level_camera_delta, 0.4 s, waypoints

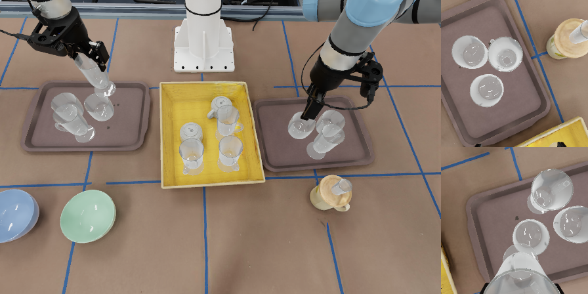R -361 587 534, 0 100 0, -97 0 24, 73. L 268 552 388, 0 100 0, -33 0 -95, 87. Camera 809, 5 91 42, 100 -5 0

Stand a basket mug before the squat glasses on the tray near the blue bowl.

R348477547500500500460 L500500500500500500501
